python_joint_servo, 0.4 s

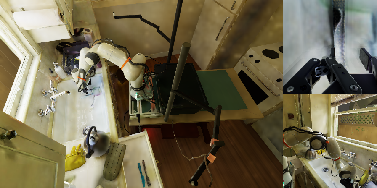R joints -22 67 3 -90 -7 158 -28, 594 -205 16, -1 0 -100, -24 97 0, 48. Camera -10 757 1273, -3 -58 -81, -100 4 0
arm.servo_j([-0.385, 1.172, 0.058, -1.577, -0.130, 2.763, -0.489])
arm.gripper.move(0.048)

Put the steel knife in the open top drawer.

arm.servo_j([-0.373, 1.180, 0.045, -1.572, -0.130, 2.782, -0.473])
arm.gripper.move(0.047)
